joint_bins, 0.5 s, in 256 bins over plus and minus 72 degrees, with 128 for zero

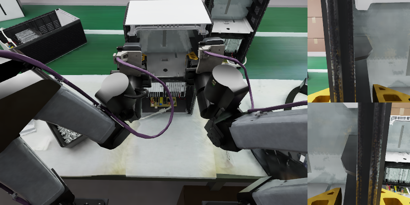R joints 29 75 21 62 25 -6, 354 -117 244, 99 5 12, 5 -100 5, 24. L joints -41 92 26 83 -41 11, 356 67 237, 98 2 20, 2 -100 -1, 24. Camera -90 -3 546, 66 2 -75, 2 -100 -1

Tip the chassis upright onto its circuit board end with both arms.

128 128 128 127 128 127 152 128 128 128 127 127 129 150
